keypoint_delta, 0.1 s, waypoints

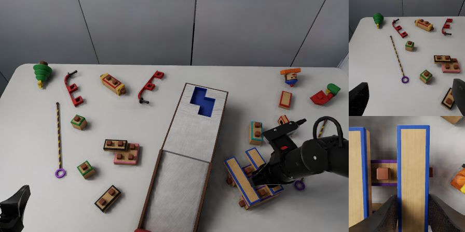R 237 611 256, -11 97 23, 93 2 38, 31. L -301 417 138, -3 52 85, 100 -3 5, 94. Camera 665, 0 81 58, 100 0 0

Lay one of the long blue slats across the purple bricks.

R500500508514502505489501495 L500500500
